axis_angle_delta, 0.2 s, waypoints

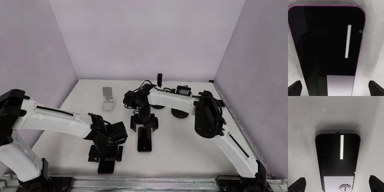R 252 7 59, -1 -1 -100, 1 -100 1, 88. L 111 170 24, 0 0 -100, 3 -100 0, 94. Camera -175 8 661, 75 0 -66, 1 -100 1

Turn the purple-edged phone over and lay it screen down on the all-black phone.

right position: 0.0 0.0 1.3; rotation: 0.87 -0.50 0.03 0.6; gripper: 8.8
left position: -0.1 0.8 -1.2; rotation: 0.85 0.30 -0.44 1.2; gripper: 9.4
